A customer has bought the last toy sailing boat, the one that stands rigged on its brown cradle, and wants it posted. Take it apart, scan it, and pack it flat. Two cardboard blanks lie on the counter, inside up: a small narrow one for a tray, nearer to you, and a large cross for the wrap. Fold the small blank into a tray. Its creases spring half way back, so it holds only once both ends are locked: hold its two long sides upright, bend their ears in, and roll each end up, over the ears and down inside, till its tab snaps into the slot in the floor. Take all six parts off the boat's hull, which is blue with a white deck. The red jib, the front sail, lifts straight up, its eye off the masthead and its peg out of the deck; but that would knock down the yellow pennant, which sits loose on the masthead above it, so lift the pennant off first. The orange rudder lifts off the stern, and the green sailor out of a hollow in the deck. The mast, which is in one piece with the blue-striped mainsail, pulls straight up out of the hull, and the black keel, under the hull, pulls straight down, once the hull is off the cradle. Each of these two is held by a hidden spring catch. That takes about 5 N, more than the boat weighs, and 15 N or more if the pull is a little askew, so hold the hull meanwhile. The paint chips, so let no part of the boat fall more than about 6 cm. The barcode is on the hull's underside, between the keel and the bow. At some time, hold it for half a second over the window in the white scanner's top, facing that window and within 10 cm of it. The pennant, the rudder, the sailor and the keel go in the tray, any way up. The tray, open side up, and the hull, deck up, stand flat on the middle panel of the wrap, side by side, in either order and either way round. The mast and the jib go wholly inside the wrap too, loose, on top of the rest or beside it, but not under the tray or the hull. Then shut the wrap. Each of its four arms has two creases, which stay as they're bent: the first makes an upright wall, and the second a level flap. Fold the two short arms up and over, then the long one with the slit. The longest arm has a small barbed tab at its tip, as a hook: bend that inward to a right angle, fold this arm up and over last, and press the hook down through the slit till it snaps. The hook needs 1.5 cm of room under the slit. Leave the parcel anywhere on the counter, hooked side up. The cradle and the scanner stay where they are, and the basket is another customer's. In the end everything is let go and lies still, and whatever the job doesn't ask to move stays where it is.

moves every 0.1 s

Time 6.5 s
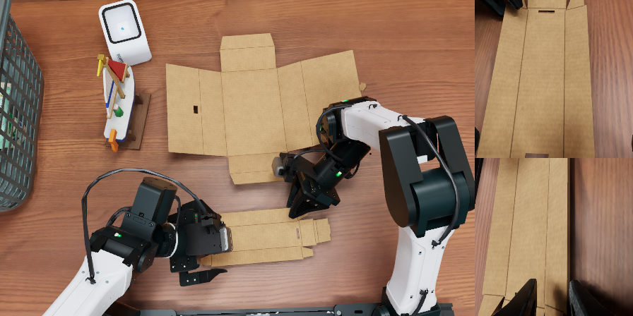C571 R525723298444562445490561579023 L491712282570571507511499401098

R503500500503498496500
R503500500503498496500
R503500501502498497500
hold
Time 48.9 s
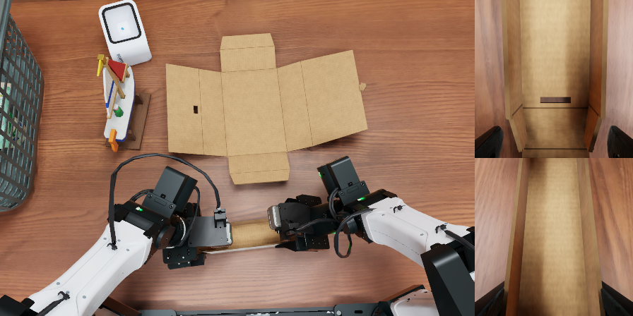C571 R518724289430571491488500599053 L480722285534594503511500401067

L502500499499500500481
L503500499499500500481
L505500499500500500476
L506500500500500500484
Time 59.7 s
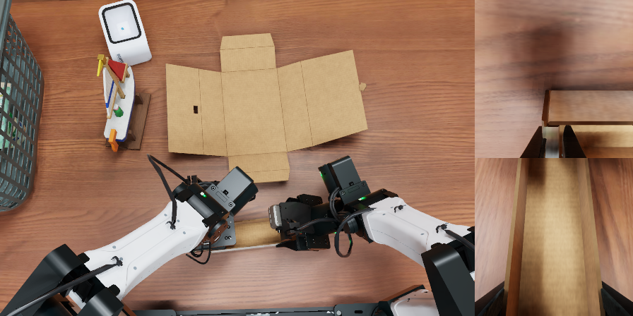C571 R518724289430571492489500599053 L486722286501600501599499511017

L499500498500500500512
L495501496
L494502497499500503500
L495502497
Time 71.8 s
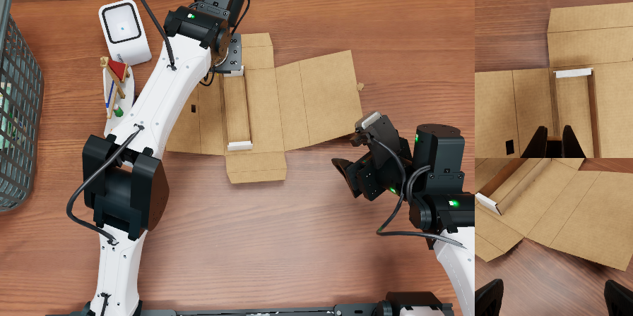C571 R549690321456568559580500561069 L491696371502593537600497501011

L527547516494489502500
L515541511498491502500
L502526506500494502500
L498515506502496502500
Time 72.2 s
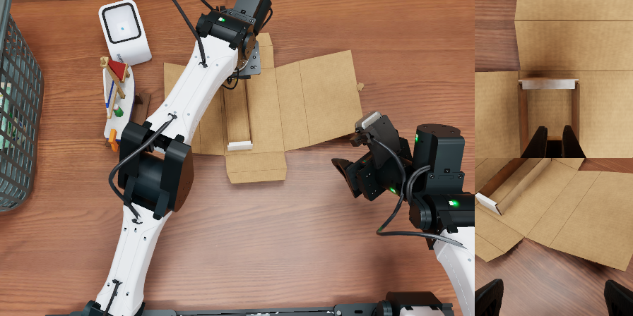C571 R549690321456568559580500561069 L497709374501595533600496508011

L496509503502497503500
L495510499500498504500
L494511497499498505500
L494511497499499505500
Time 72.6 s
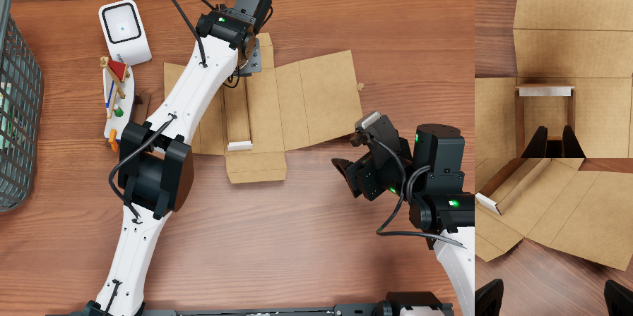C571 R549690321456568559580500561069 L498708375501594534600495509011

L494511497499499505500
L494511497499499505500
L496509497500499504500
L498505498
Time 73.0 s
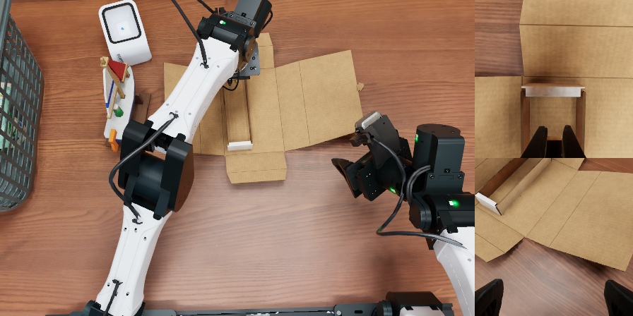C571 R549690321456568559580500561069 L496711374498594533600499510011

L499501498
L500497501
L500496501
L501496501
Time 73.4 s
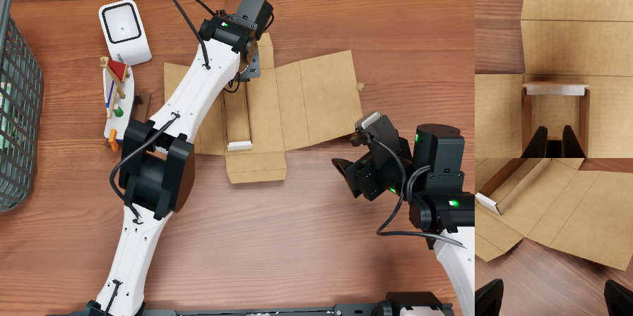C571 R549690321456568559580500561069 L496712374496594533600500510011

L500497501
L501497501
L500497500
L500497500
L500497500
L500497500
L500497500
L500507501
L500516502
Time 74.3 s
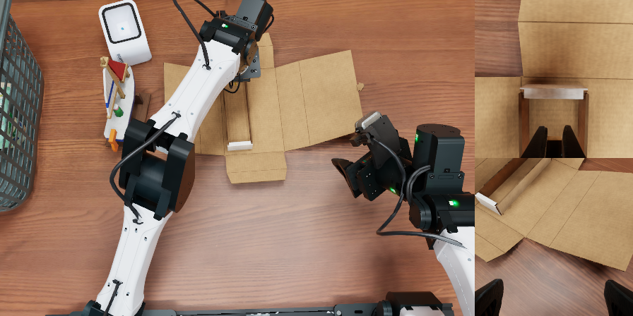C571 R549690321456568559580500561069 L496713374497594534600500510011

L499522500
L498524499
L498519500
L498514499
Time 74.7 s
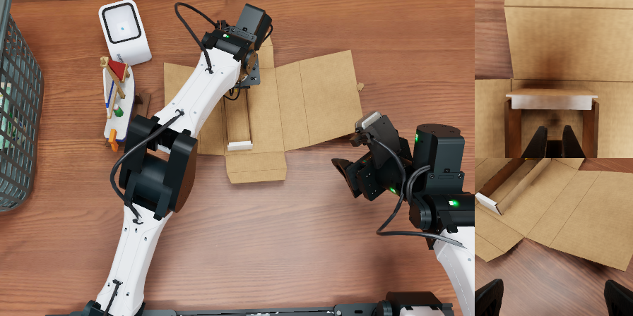C571 R549690321456568559580500561069 L497720374497594535599499510011

L498509500
L497507499
L498505500
L498504501
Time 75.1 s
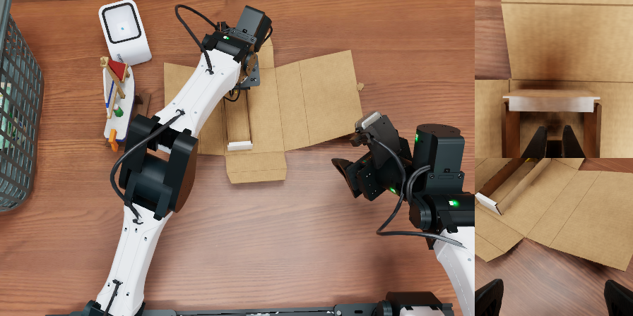C571 R549690321456568559580500561069 L497721374497594534599499510011

L498504501
L498504501
L498504501
L498504501
L498504501
L499503500
L499504500
L500503500
L500503500
L500503500
L500502500
hold
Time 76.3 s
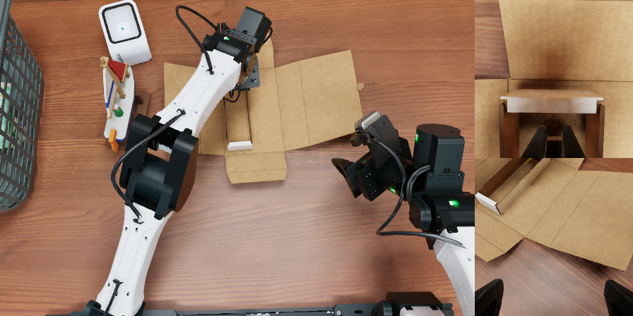C571 R549690321456568559580500561069 L496722374497594534600500510011

hold
hold
L500499501500501499512
L500499501500501499512
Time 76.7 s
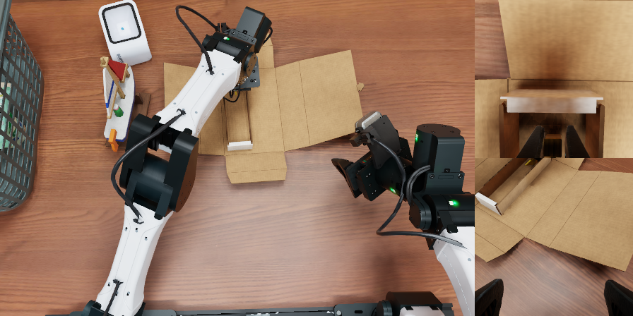C571 R549690321456568559580500561069 L496722374497594534600500509018

L501499500500501499508
hold
hold
hold
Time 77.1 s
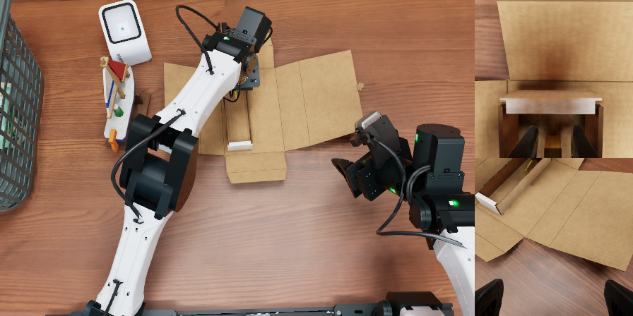C571 R549690321456568559580500561069 L497722374497594534600500509022

L502487502
L502475504
L496456494
L488445483503500499500
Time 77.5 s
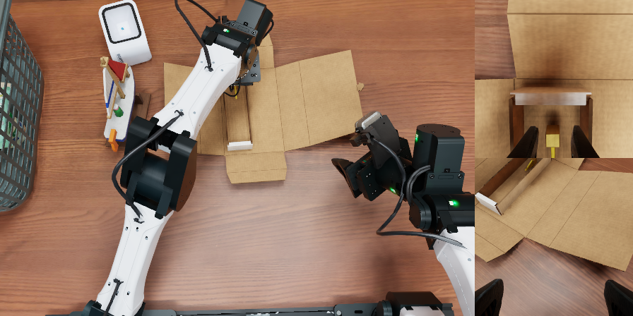C571 R549690321456568559580500561069 L496717373497595532600501508022

L467448461506503499500
L452445450513505498500
L438449442515506499500
L433459438514507500500
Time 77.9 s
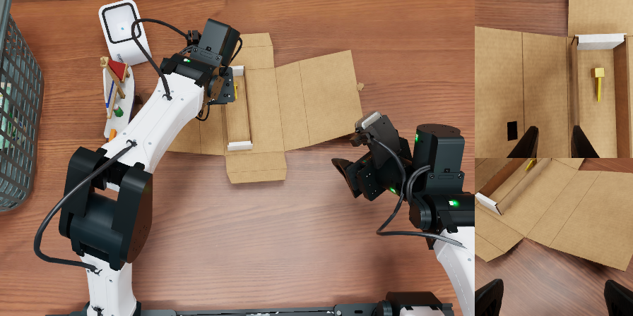C571 R549690321456568559580500561069 L484705360500591543600498505022

L434471436512509501506
L437476435511510502506
L440476435512511502500
L443476437513512501500
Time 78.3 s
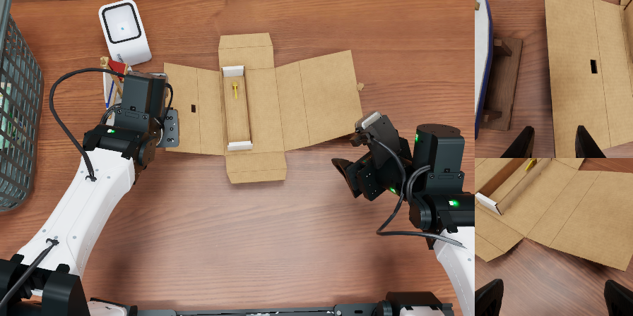C571 R549690321456568559580500561069 L458696336501583556600499500027

L447483450511512501500
L452491464509512501500
L463504484505511500500
L471512497502510500500
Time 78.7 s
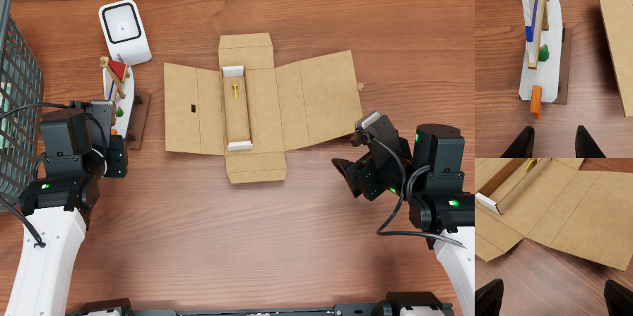C571 R549690321456568559580500561069 L439692327502577564600500496027

L484512502501509499500
L491513500499508499500
L499508498500506498500
L502505497500504498500
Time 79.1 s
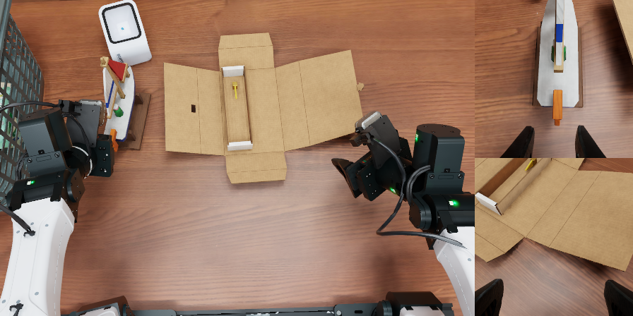C571 R549690321456568559580500561069 L435695328505577564600501490027

L503503497500503498500
L503504496
L502504496
L502503496
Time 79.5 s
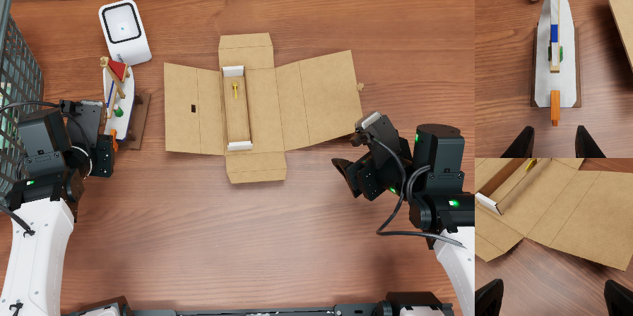C571 R549690321456568559580500561069 L435695328507577564599500489027

L502503496
L501501498
L501500498
hold
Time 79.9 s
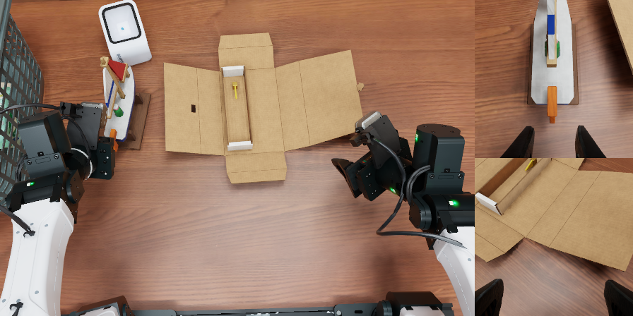C571 R549690321456568559580500561069 L436696327508577563599499488027

hold
L500498500
L500497500
L500498500
hold
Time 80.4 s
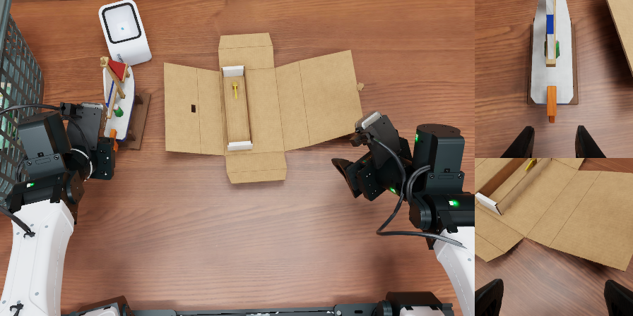C571 R549690321456568559580500561069 L436696327508577564599499488027

hold
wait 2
L500504504
L501509508
L502515510
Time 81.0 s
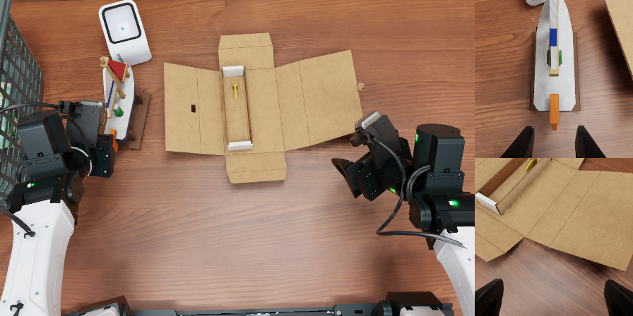C571 R549690321456568559580500561069 L435695329508575566599500488027

L502522509497500500500
L502524508496499499500
L502522509496499500500
L503522509496499500500
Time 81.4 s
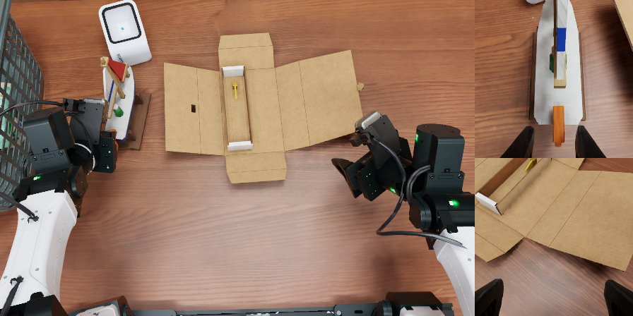C571 R549690321456568559580500561069 L435700333508575566599500488027

L503522510497499500500
L503518506496499500500
L503514501496499500500
L502510500497499500500
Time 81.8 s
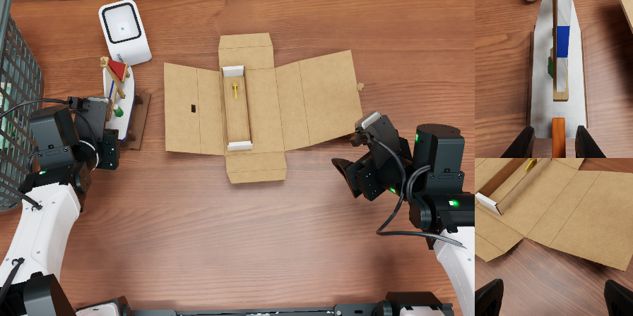C571 R549690321456568559580500561069 L435703335508575566599499488027

L502508500497499500500
L502508500497499500500
L502508500497499500500
L501507500
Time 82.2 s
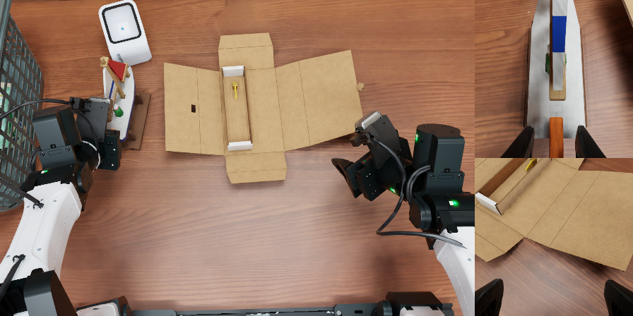C571 R549690321456568559580500561069 L436704334508576564599499488027

L500503500
hold
hold
hold
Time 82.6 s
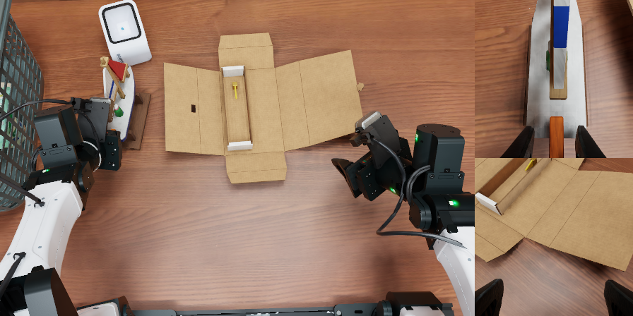C571 R549690321456568559580500561069 L435705334508577564599499489027

hold
L500500501500500500479
L500500501500500500479
L500499501500500500492
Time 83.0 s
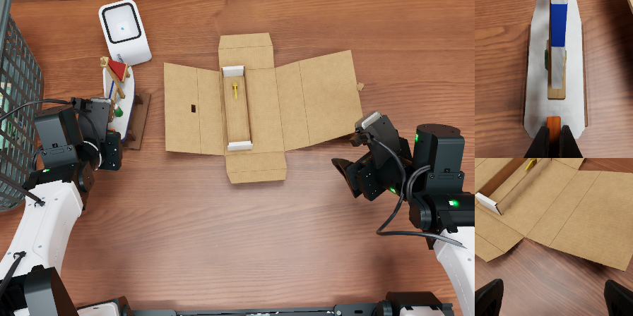C571 R549690321456568559580500561069 L436705334508577564599499489008

hold
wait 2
L500495502
L500491504
L500485503
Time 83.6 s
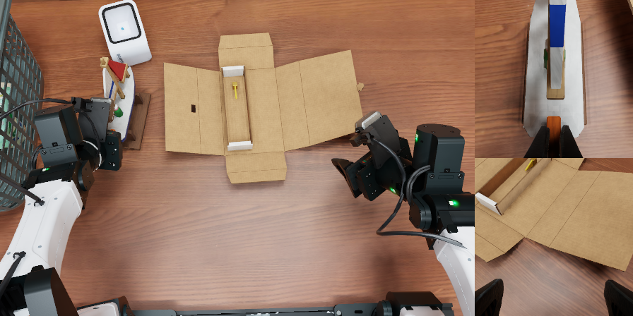C571 R549690321456568559580500561069 L436705334508578563599499489008

L499480503
L499476503503500501500
L498472504504500501500
L498474505506500501500
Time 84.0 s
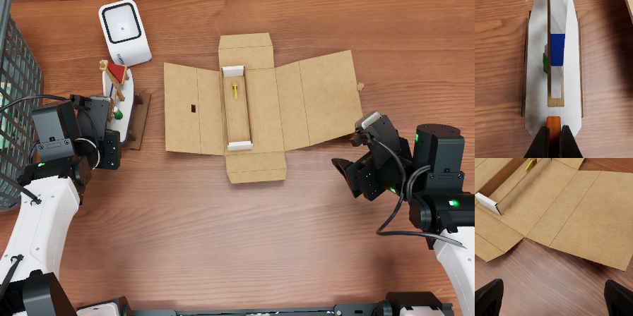C571 R549690321456568559580500561069 L436703333509580560599498489008

L498477506506500501500
L499482505505500501500
L499483505505500501500
L498483505505500501500
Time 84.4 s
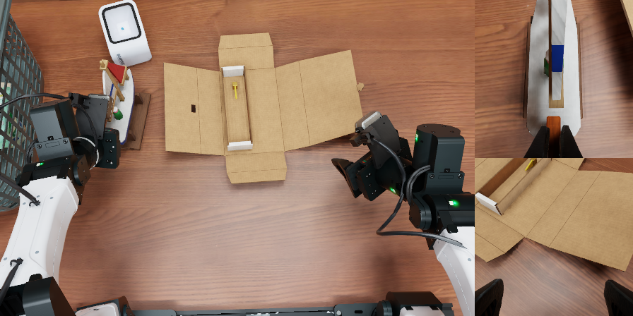C571 R549690321456568559580500561069 L436702333508579560599498489008

L498483505505500501500
L499486505505500501500
L499491503503500501500
L499496502
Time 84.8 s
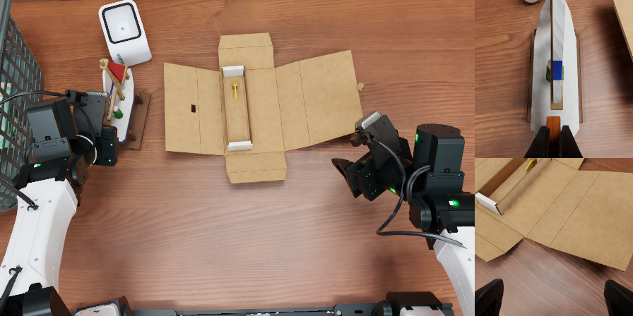C571 R549690321456568559580500561069 L436698334508578563599499489008

L499497502
L500498501
L500498501
hold
hold
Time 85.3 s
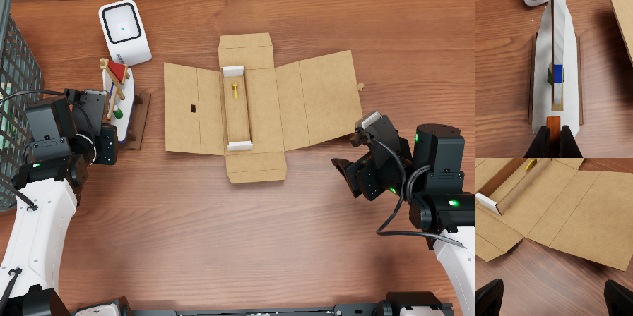C571 R549690321456568559580500561069 L436698334507577563599499489008

hold
hold
L518494491
L536487483
L551489491496499493500
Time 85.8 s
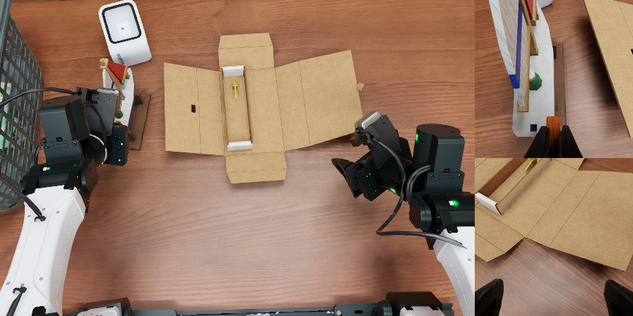C571 R549690321456568559580500561069 L444692333510575565599500485008

L554499504492495488500
L556511525485492481500
L559515539483491477500
L561518546481491474500
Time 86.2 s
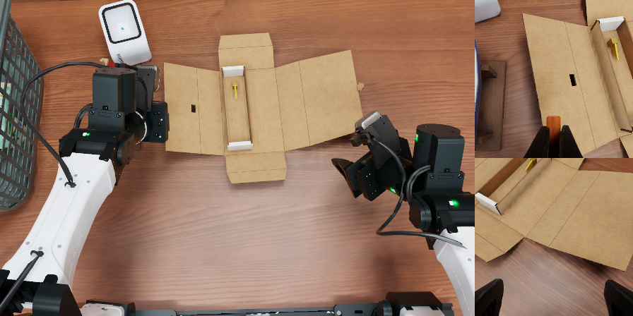C571 R549690321456568559580500561069 L464691343521578558598483488008

L564518545480492473500
L568517544480493471500
L571516544480494470500
L563520536481495473500
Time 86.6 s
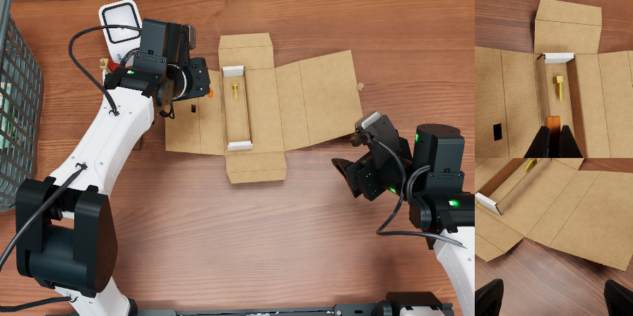C571 R549690321456568559580500561069 L485693362538578549590457498008

L555525528481496476500
L534533512485498483500
L519539502488499489500
L509543496491500494500
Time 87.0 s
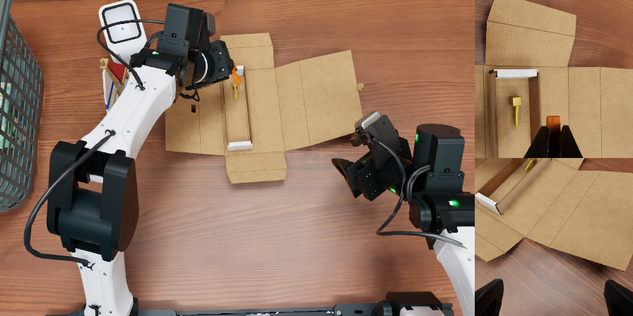C571 R549690321456568559580500561069 L495698370549574545582443504008

L505549493492500497500
L502557488490501499500
L501562485489501500500
L501555484489502500500
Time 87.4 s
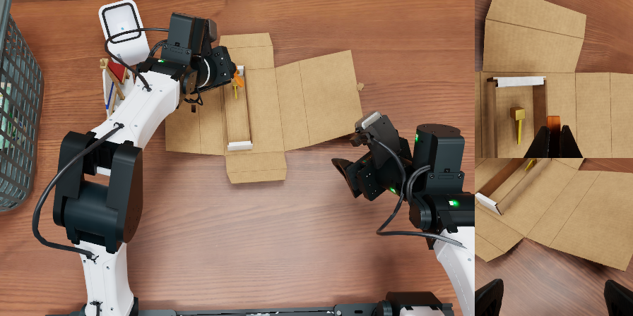C571 R549690321456568559580500561069 L496706371550573546581442505008

L501546484490502500500
L501536485491502500500
L501531486492502499500
L501530486492501499500
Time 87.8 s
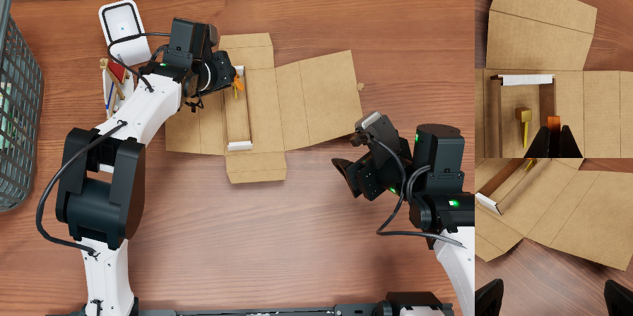C571 R549690321456568559580500561069 L496709371550574546581442505008

L501531485491501500500
L500531484491502500500
L500530485491502500500
L500526487492501500500
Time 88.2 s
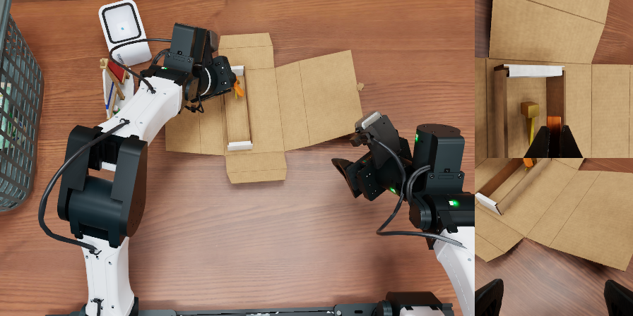C571 R549690321456568559580500561069 L496714369550576542581442507008

L501516491495501500500
L501505495
hold
hold
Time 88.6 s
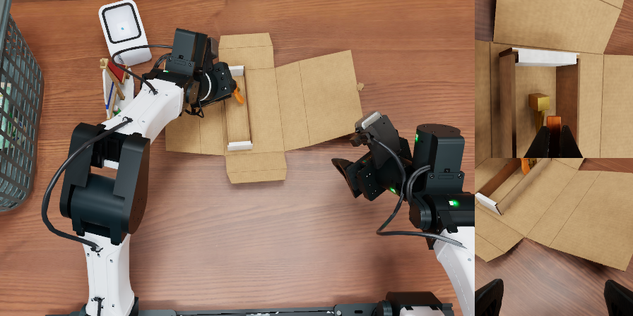C571 R549690321456568559580500561069 L496716367551577539581442508008

hold
hold
hold
L499499500500500500512
L500499501500500500512
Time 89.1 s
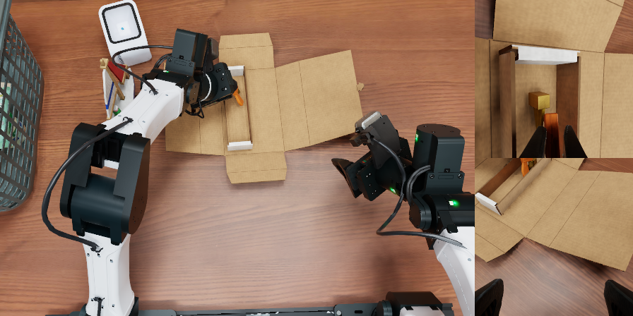C571 R549690321456568559580500561069 L496717367551577539581442508015

L500499501500500500508
hold
L500498502
L500498502
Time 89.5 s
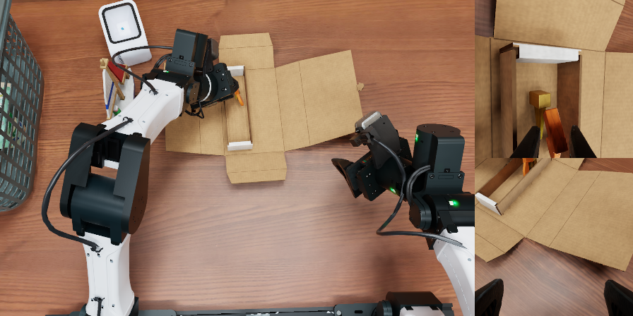C571 R549690321456568559580500561069 L496717367551577539581442508019

L501486504
L502473506
L497453501504498501500
L493435496508497501500
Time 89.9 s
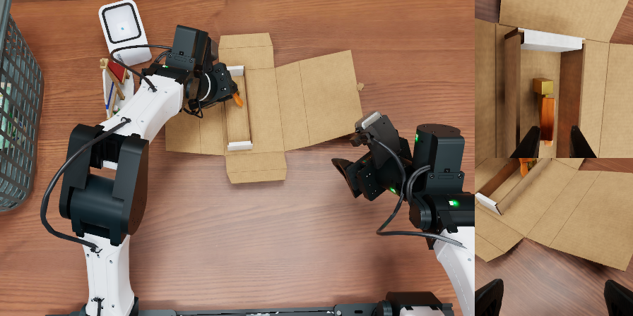C571 R549690321456568559580500561069 L495714364549580534582444512019

L477437486515489511500
L462446480522481520500
L449466473524473528500
L440480472523468533500
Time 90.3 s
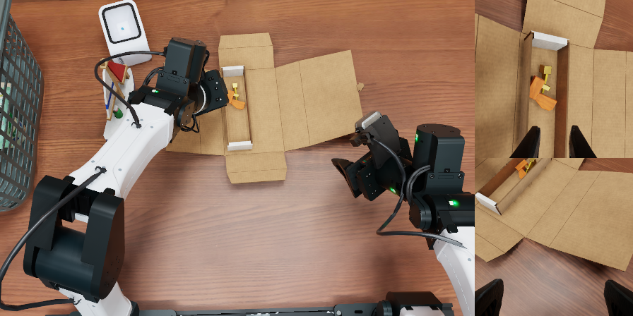C571 R549690321456568559580500561069 L488700355531578554589456513019

L432485472522465535506
L428481473524463536506
L426477472525462536505
L426474470526462536500
